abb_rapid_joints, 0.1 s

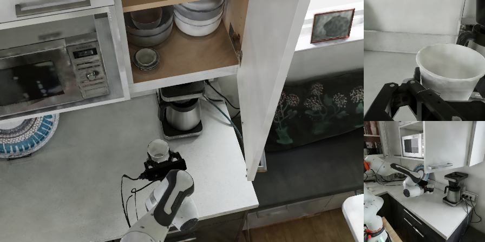R joints -48 -22 33 -148 134 140 45, 572 -94 223, 96 15 -24, 15 -99 -1, 71. Camera -223 -19 1735, 51 -11 -85, -20 -98 0
MoveAbsJ [-48.2,-22.4,32.9,-148.4,134.1,140.2,45.1], vmax, fine, tool0;
g_MoveTo 71.0;

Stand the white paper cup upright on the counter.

MoveAbsJ [-49.5,-16.4,34.7,-149.0,137.9,136.3,36.2], vmax, fine, tool0;
g_MoveTo 71.4;
